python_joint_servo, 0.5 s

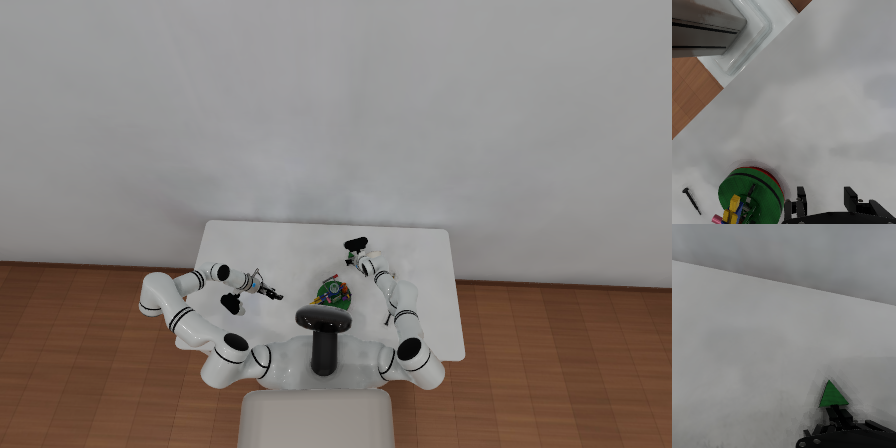R joints 60 117 -125 -20 57 28 7, 519 -107 14, 48 18 -86, 37 -93 1, 8. L joints -44 -52 158 94 -119 -35 203, 302 202 152, 10 -44 -89, 62 73 -30, 43. Camera -149 -22 1473, 50 0 -86, 1 -100 1
right.servo_j([1.043, 2.039, -2.186, -0.356, 0.994, 0.491, 0.118])
right.gripper.move(0.008)
left.servo_j([-0.765, -0.913, 2.751, 1.638, -2.085, -0.604, 3.547])
left.gripper.move(0.043)

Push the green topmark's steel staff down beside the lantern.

right.servo_j([0.937, 1.836, -2.195, -0.746, 0.959, 0.615, 0.251])
right.gripper.move(0.000)
left.servo_j([-0.900, -0.971, 2.708, 1.542, -2.190, -0.682, 3.389])
left.gripper.move(0.021)
